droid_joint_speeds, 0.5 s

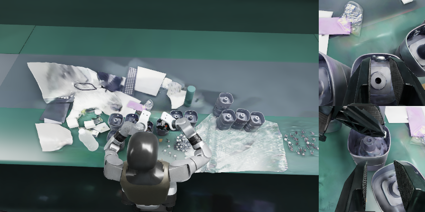R joints -46 -50 25 -10 38 45 46, 307 -44 133, 25 79 -56, 95 -32 -2, 30. L joints -52 24 -22 -13 -103 69 77, 333 22 123, 68 -23 -69, -36 -93 -3, 20. Camera -197 -50 1141, 53 0 -85, 3 -100 2

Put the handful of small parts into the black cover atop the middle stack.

[0.00, 0.00, 0.00, 0.00, 0.00, 0.00, 0.00, 0.63, 0.18, -0.03, -0.05, -0.01, 0.43, -0.11, -0.36, 0.92]
